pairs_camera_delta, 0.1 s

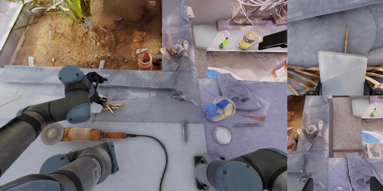R 380 -142 412, 1 -12 99, 100 3 -1, 88. L -247 44 772, 1 37 93, 97 22 -10, 62. Camera 767, -1 -37 -93

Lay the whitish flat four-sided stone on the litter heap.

R: grip=+1 | L: position x=+0 y=+2 z=+3 rotation rx=-0.3 ry=+0.0 rz=+0.0 grip=-40
